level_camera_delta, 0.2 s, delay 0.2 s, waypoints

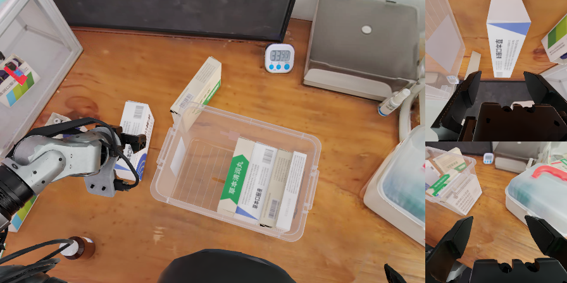R 306 533 -10, -19 59 78, 98 8 17, 82. L -171 600 221, 9 87 49, -98 0 18, 71. Camera 722, 0 94 33, 100 0 0

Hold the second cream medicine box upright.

R500500500 L500496537477497504501
